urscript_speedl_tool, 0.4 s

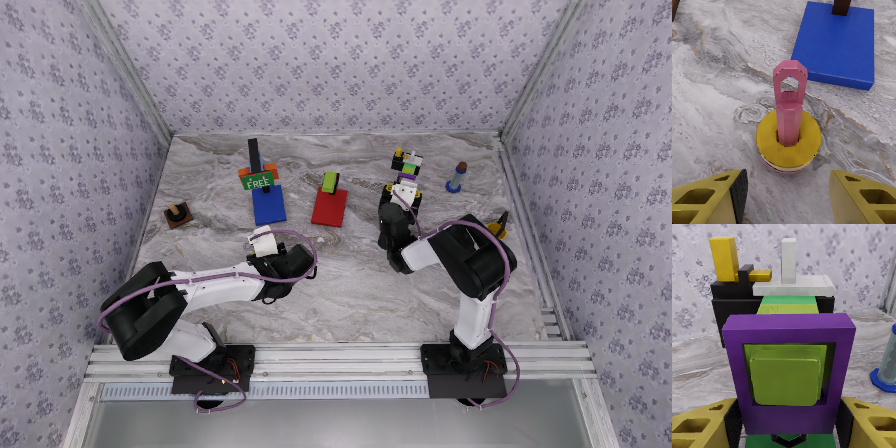R 180 828 595, 29 12 95, 96 1 -29, 46. L -192 883 432, -33 58 74, 91 0 41, 43. Camera 957, -1 86 50, 100 1 0

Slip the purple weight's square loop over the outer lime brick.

speedl(in_tool([-0.001, 0.002, 0.005, 0.02, 0.00, 0.00]), a=5) # right
rq_move(160) # right
speedl(in_tool([0.000, 0.000, 0.000, 0.00, 0.00, 0.00]), a=5) # left
rq_move(139) # left
